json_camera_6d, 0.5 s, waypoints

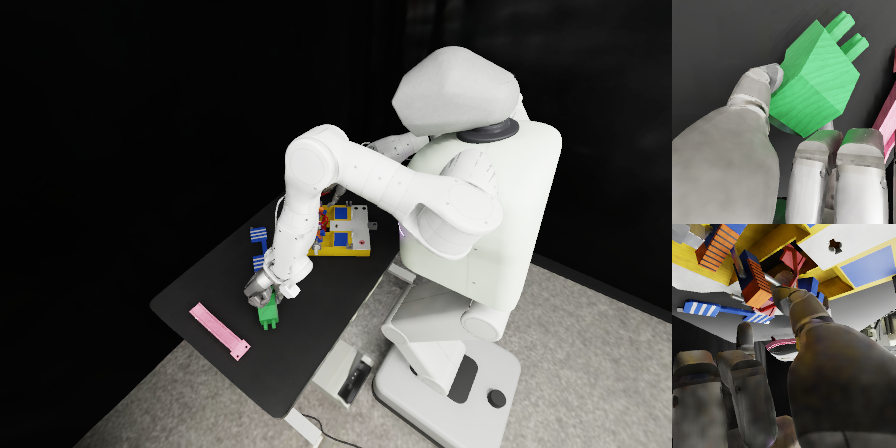R -49 -82 1187, -35 80 50, 93 24 26, 34, tips -48 -74 198, -45 -117 199, -24 -79 96, -4 -83 91, 16 -88 80. L -212 246 936, 6 84 53, -98 15 -12, 50, tips -49 66 199, -49 128 200, -25 76 100, -5 79 94, 14 82 85. Camera 935, 0 -67 -74
{"right": {"position": [-0.049, -0.082, 1.187], "rotation": [-0.088, -0.556, 0.827, 0.934, 0.243, 0.263], "gripper": 0.034, "thumb": [-0.048, -0.074, 0.198], "index": [-0.045, -0.117, 0.199], "middle": [-0.024, -0.079, 0.096], "ring": [-0.004, -0.083, 0.091], "little": [0.016, -0.088, 0.080]}, "left": {"position": [-0.212, 0.246, 0.936], "rotation": [0.183, 0.518, -0.836, -0.981, 0.146, -0.124], "gripper": 0.050, "thumb": [-0.049, 0.066, 0.199], "index": [-0.049, 0.128, 0.200], "middle": [-0.025, 0.076, 0.100], "ring": [-0.005, 0.079, 0.094], "little": [0.014, 0.082, 0.085]}}

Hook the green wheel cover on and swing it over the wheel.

{"right": {"position": [-0.049, -0.082, 1.187], "rotation": [-0.089, -0.556, 0.827, 0.934, 0.243, 0.264], "gripper": 0.037, "thumb": [-0.047, -0.075, 0.198], "index": [-0.045, -0.117, 0.199], "middle": [-0.024, -0.079, 0.096], "ring": [-0.004, -0.083, 0.091], "little": [0.016, -0.088, 0.080]}, "left": {"position": [-0.258, 0.234, 0.944], "rotation": [-0.345, 0.484, -0.804, -0.935, -0.255, 0.247], "gripper": 0.035, "thumb": [-0.049, 0.065, 0.200], "index": [-0.049, 0.128, 0.200], "middle": [-0.025, 0.076, 0.100], "ring": [-0.005, 0.079, 0.094], "little": [0.014, 0.083, 0.085]}}
